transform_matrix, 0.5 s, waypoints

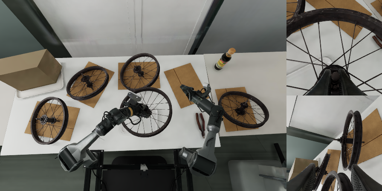R 353 -264 330, 75 56 -35, -5 -48 -88, 44. L 265 -28 298, 42 -55 -72, -57 -78 27, 9. Camera 0 -10 1193, 34 -2 -94, -3 -100 1
right matrix: 0.660 -0.054 0.749 0.353 -0.677 -0.476 0.562 -0.264 0.327 -0.878 -0.351 0.330; gripper: 0.044
left matrix: 0.710 -0.566 0.419 0.265 -0.296 -0.780 -0.552 -0.028 0.639 0.268 -0.721 0.298; gripper: 0.009

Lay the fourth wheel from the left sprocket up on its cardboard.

right matrix: 0.524 -0.159 0.837 0.362 -0.851 -0.113 0.512 -0.269 0.014 -0.981 -0.194 0.392
left matrix: 0.816 -0.312 0.487 0.302 0.148 -0.701 -0.698 -0.018 0.559 0.641 -0.526 0.380; gripper: 0.000
